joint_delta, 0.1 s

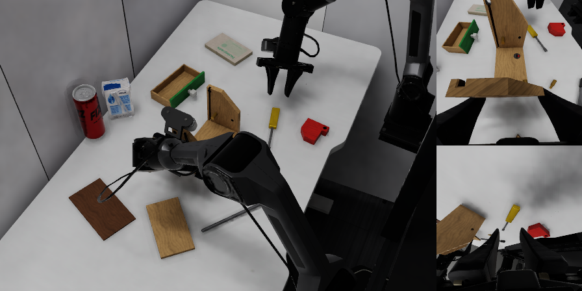R joints 1 103 -57 35 56 32, 299 -195 80, -5 50 -87, -80 -54 -26, 34. L joints -10 126 -84 -52 58 113, 401 82 67, -3 -67 -74, -100 4 0, 99. Camera -14 731 1023, 30 -57 -77, -89 -46 0

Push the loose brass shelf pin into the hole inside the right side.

R520457526479449413501 L500500500500500500501
